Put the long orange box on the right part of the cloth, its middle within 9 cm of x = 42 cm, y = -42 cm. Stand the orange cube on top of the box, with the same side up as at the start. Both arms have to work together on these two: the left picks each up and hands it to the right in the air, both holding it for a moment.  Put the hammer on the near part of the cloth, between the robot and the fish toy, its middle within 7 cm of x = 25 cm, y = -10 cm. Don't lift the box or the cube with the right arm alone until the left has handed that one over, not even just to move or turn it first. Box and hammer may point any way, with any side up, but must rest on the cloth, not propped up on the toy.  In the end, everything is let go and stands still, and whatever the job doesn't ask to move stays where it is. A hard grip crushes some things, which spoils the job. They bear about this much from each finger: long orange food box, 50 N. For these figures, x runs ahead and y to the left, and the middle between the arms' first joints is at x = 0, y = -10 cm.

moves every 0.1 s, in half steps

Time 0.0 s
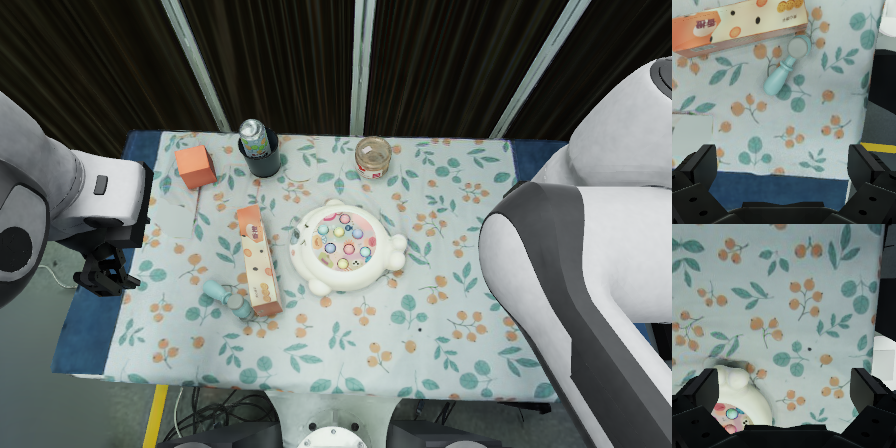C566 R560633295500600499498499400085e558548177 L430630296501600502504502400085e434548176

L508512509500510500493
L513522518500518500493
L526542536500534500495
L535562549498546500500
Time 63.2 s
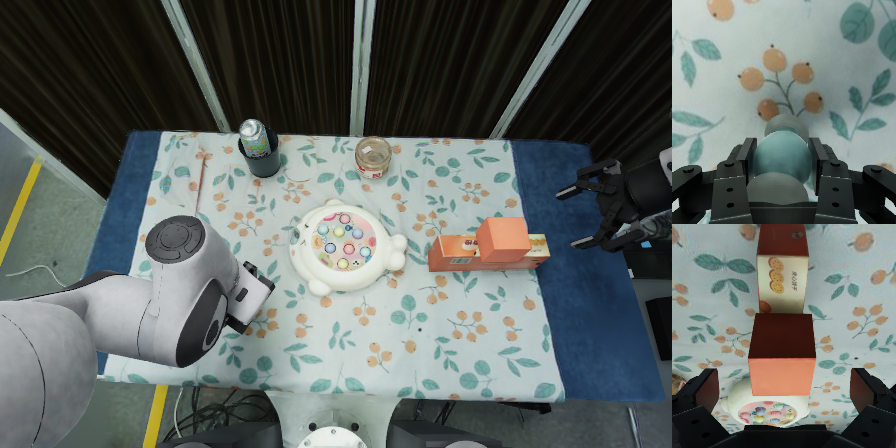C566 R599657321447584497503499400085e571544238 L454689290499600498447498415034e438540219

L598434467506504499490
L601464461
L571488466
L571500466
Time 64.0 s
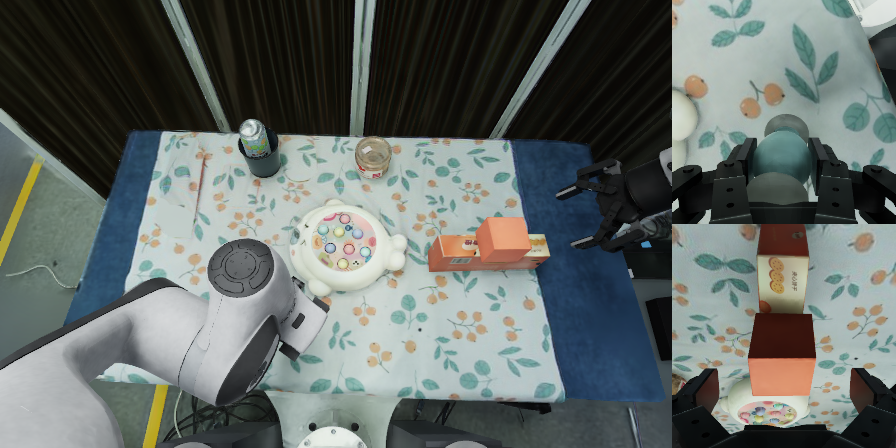C566 R599657321447585497503499400085e571544238 L476682281499600501445500417034e439540205

L589500475
L603500471
L585502477
L587520475
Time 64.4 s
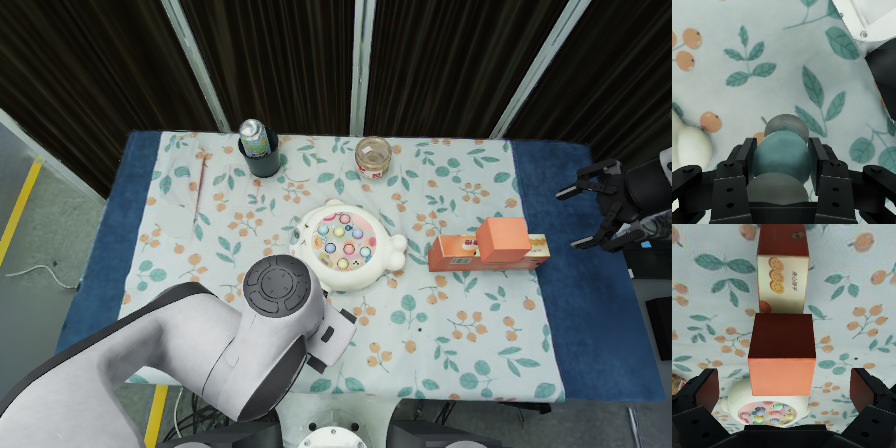C566 R599657321447584497503499400085e571544238 L486681277498600502445501417034e440540205

L585536476495496497490
L589546475495496497490
L580542480495496497490
L565548487
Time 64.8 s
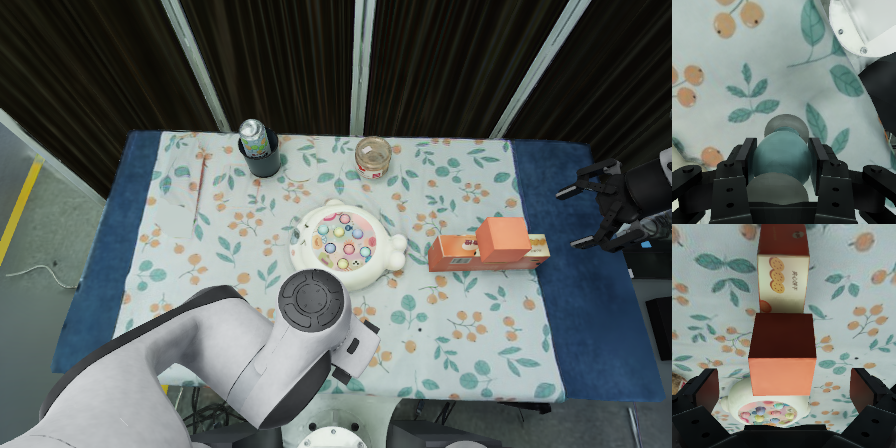C566 R598657321446584498503499400085e571544238 L493685273498600501445499416034e443540210

L550552496
L540552499
L535550500
L533544503
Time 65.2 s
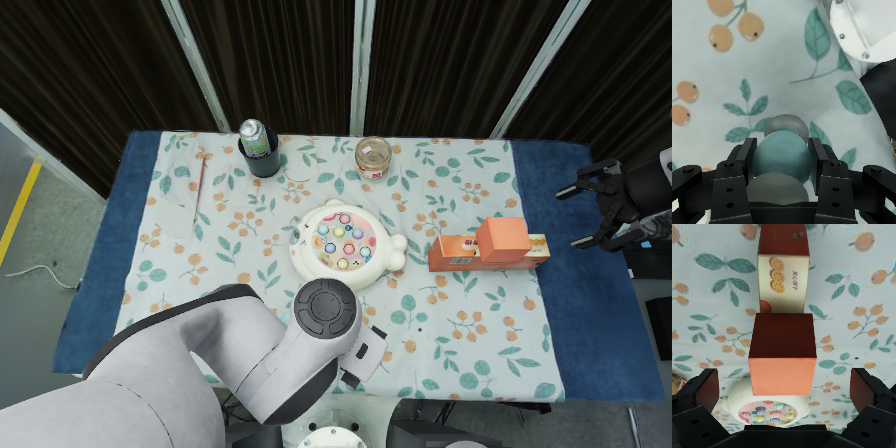C566 R598657321446584498503499400085e571544238 L496691272497600500445499416034e446541219

L533538503
L531534505
L531532503
L529532503499498494490
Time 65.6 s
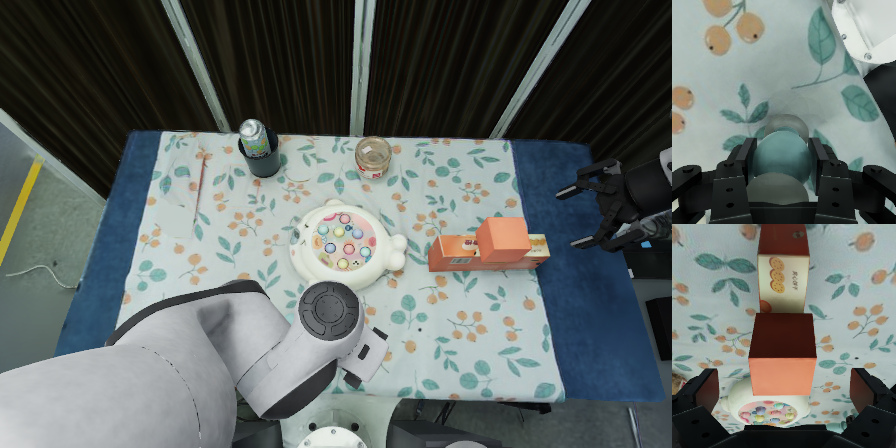C566 R598657321446584498503499400085e571544238 L496694272497600500445499416034e448542224

L527530504499498494490
L525524504499498494490
L525518506499496494490
L523514506499496494490
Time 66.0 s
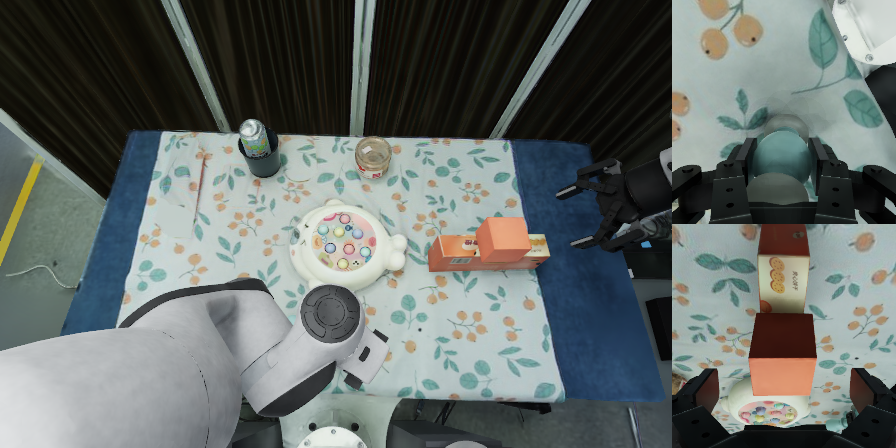C566 R599657321447584498503499400085e571544238 L497696272497600500445499416034e448542228

L523512506499496494490
L523510506
L521510507
L519510505
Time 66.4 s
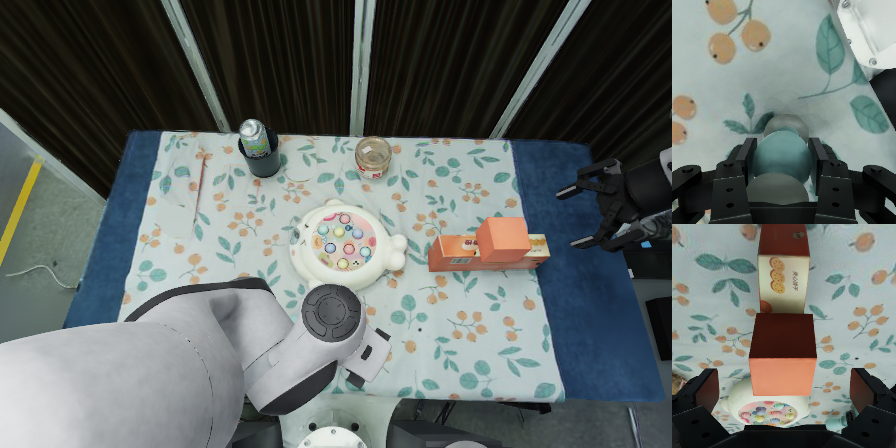C566 R599657321447584498503499400085e571544238 L498697273499600500446500416034e449543229

L512510502
L508506501
hold
hold
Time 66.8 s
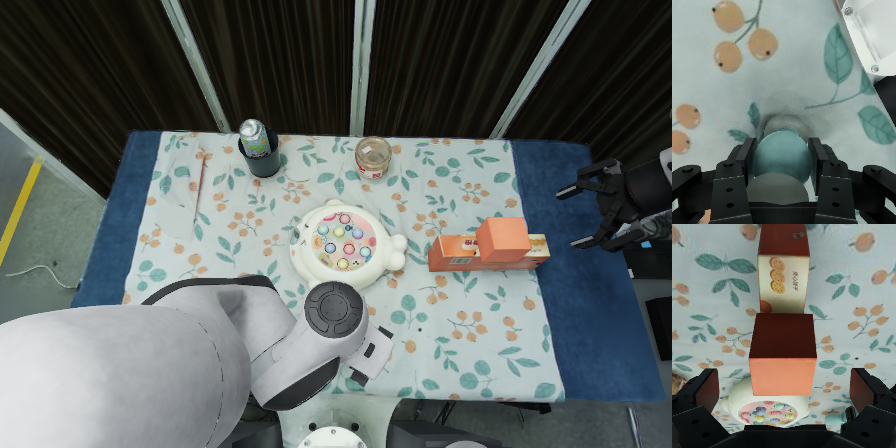C566 R599657321447584498503499400085e571544238 L500698273500600499447499415034e450543232

L498496500
L496496501
L496496501
L496496501
L496496501
L496496501
L496496501
L496496501
L496498499
L495498497
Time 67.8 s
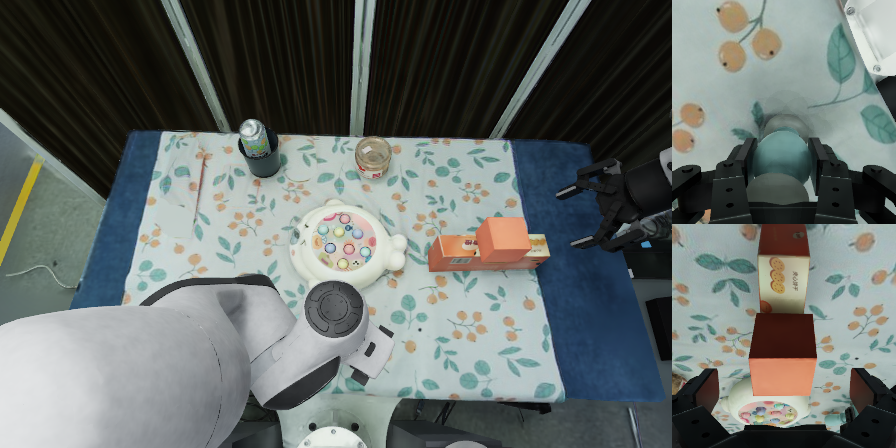C566 R599657321447584498503499400085e571544238 L500698273500600500447500415034e449543232

L495500497
L495500497
L497500496
hold
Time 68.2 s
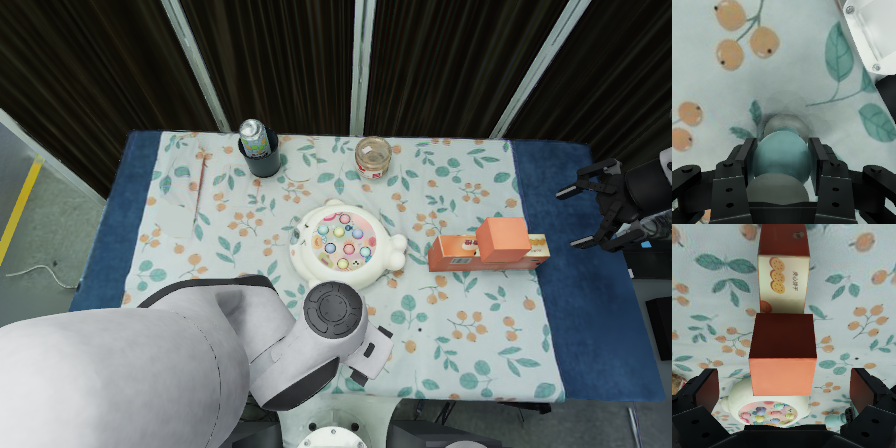C566 R599657321447584498503499400085e571544238 L500698273500600500447500415034e449543231

hold
hold
hold
L500500498500502500530
L500500498500502500530
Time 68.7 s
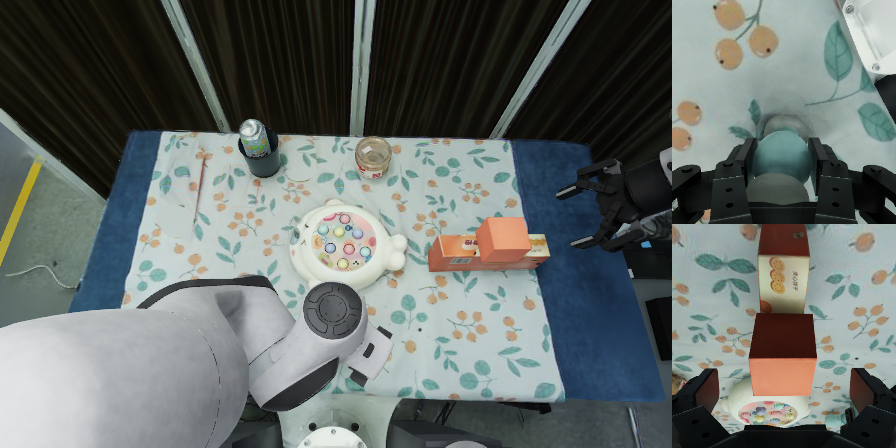C566 R599657321447584498503499400085e571544238 L500698273500600500447500415038e449543231

L502500498500502500530
L502500500500502500523
L502500500500502500514
L502500500500502500505
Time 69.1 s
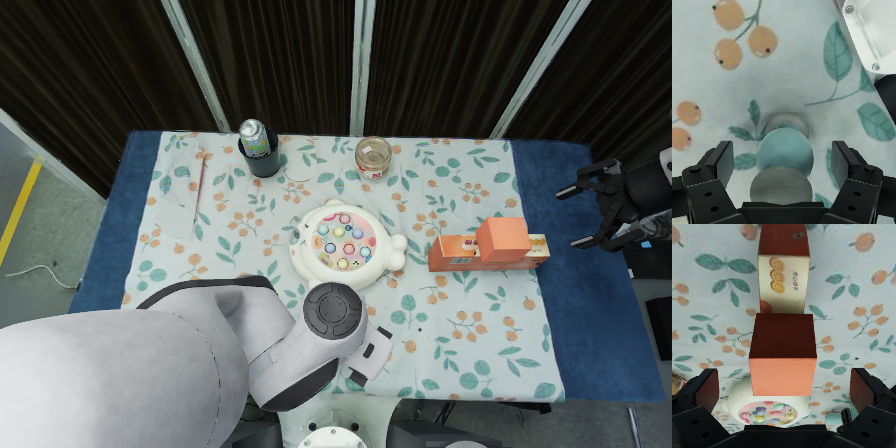C566 R599657321447584498503499400085e571544238 L500698273500600500447500415064e449543231

hold
hold
hold
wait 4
L500480500
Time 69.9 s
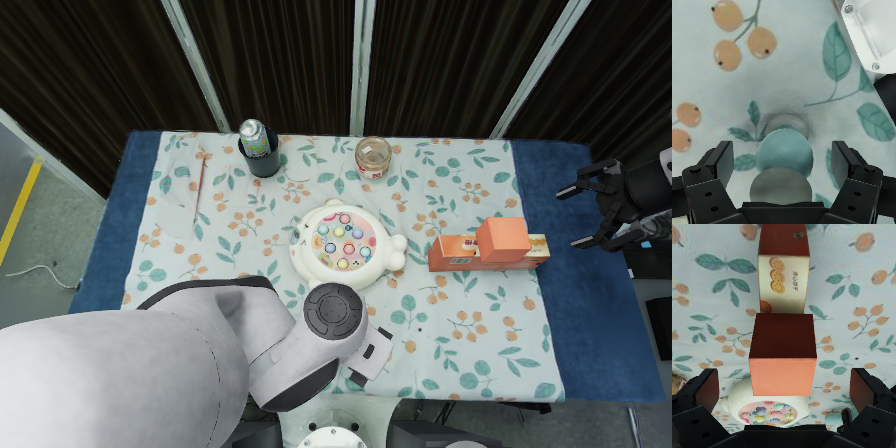C566 R599657321447584498503499400085e571544238 L500698273500600500446500416064e449543230

L500458500
L500420500
L498390500
L498380502
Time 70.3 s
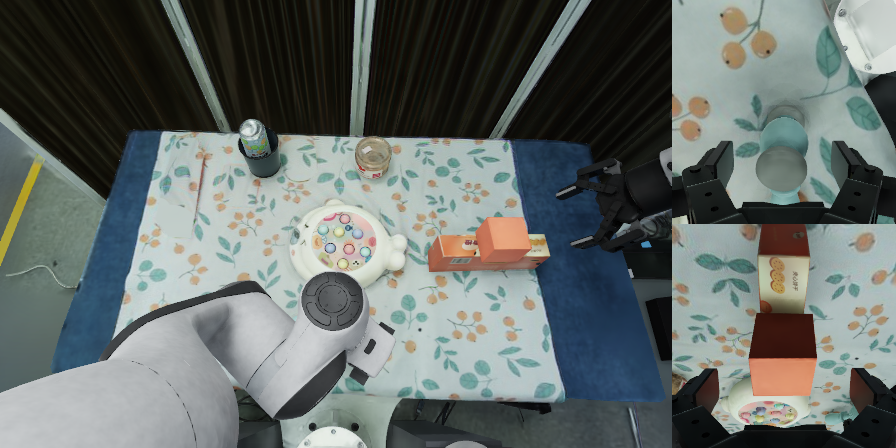C566 R599657321447584498503499400085e571544238 L500689273500600499446499416064e447541219

L502382500
L502408498
L499434496
L499464496
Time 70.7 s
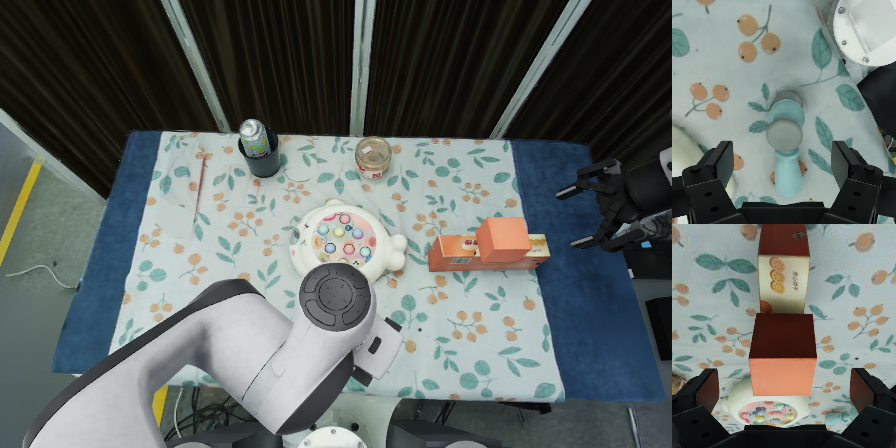C566 R599657321447584498503499400085e571544238 L500675273499600502445501416064e441541202

L501484496
L503496495495498497500
L503500493493498497500
L503502493493498497500
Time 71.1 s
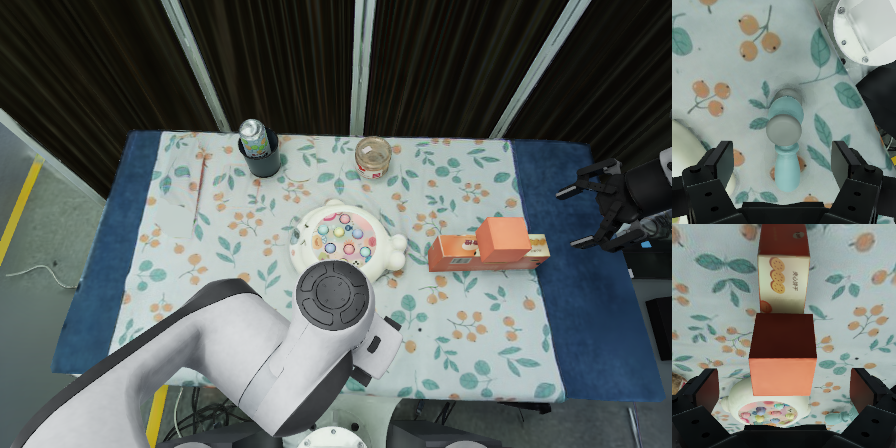C566 R599657321447584498503499400085e571544238 L499674273499600502445501416064e440541200

L503502495
L504500497
L504502499
L504502499
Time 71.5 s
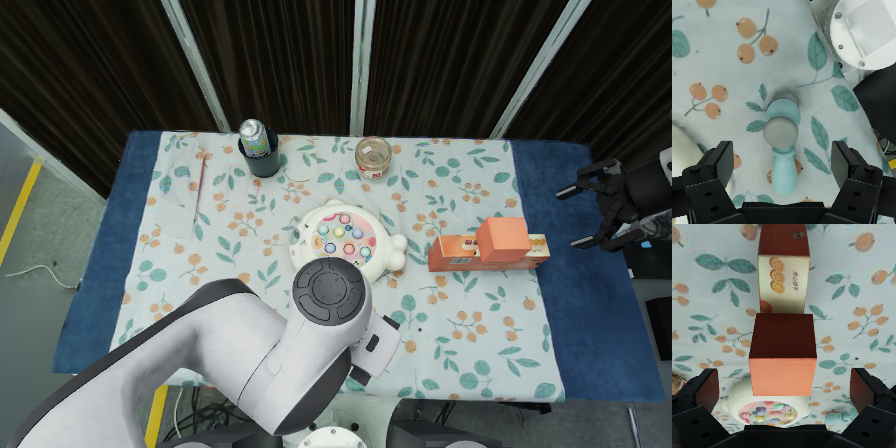C566 R599657321447584498503499400085e571544238 L499674273500600500446500416064e439541200

L504502501
L504502501
L504500501
hold
hold
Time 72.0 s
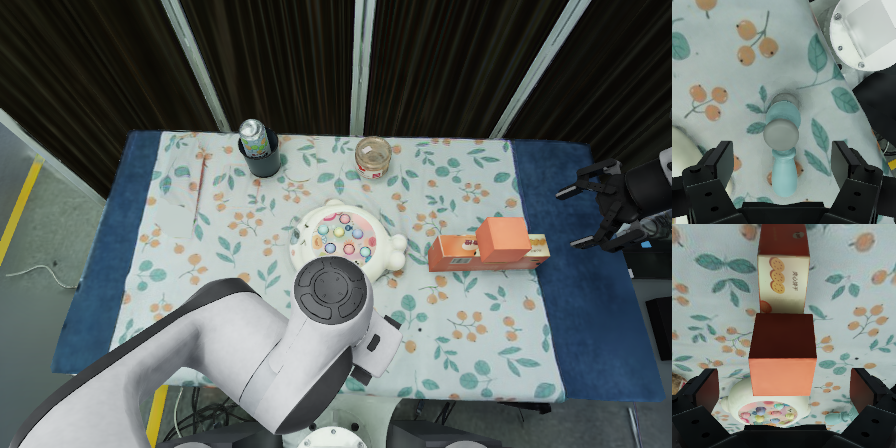C566 R598657321447584498503499400085e571544238 L500674273500600500446500416064e440541201

hold
hold
hold
hold
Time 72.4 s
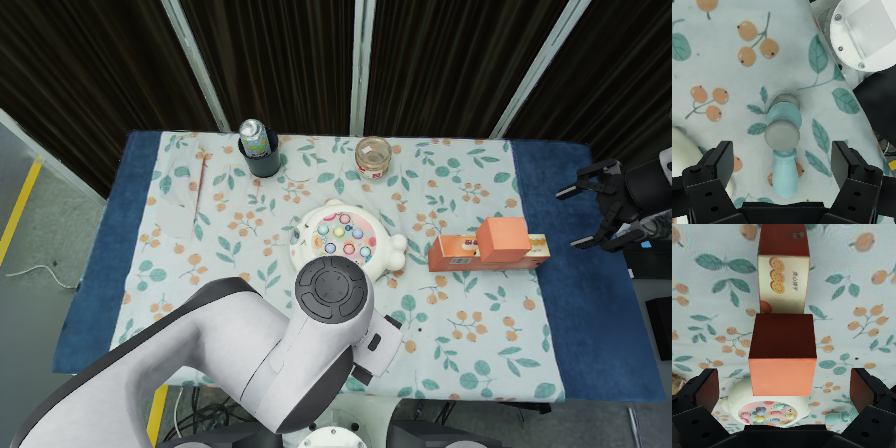C566 R599657321447584498503499400085e571544238 L500674273500600500446500416064e440541201

hold
hold
hold
hold
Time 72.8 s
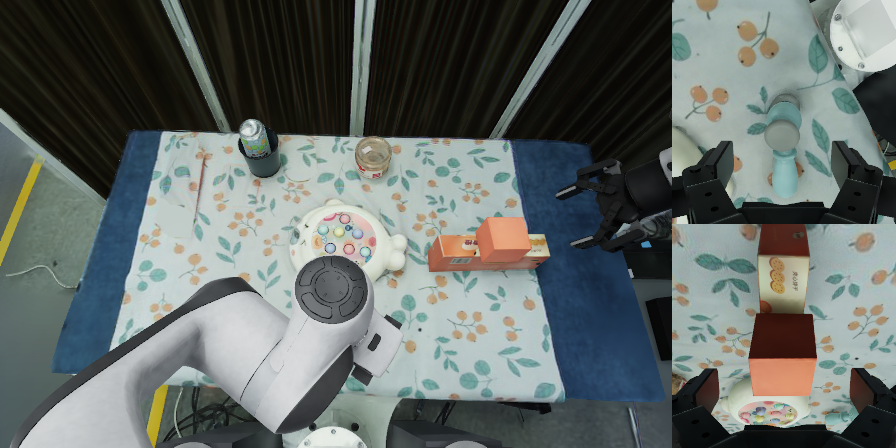C566 R599657321447584498503499400085e571544238 L500674273500600500446500416064e440541201

hold
hold
hold
hold
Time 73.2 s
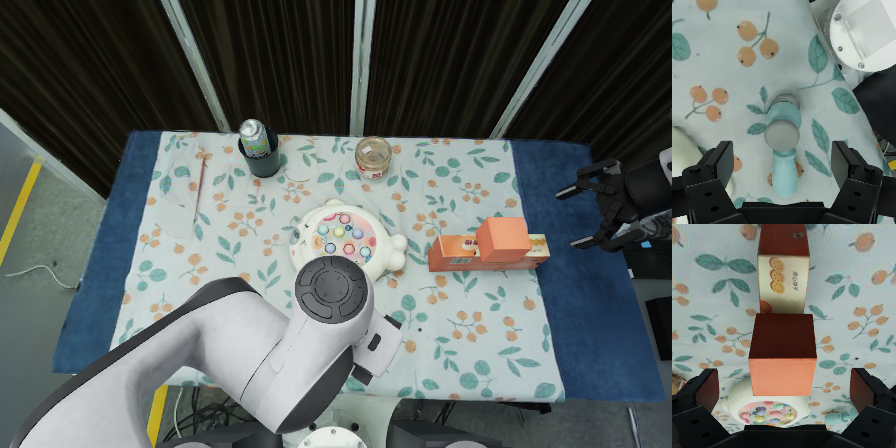C566 R599657321447584498503499400085e571544238 L500674273500600500446500416064e440541201

done
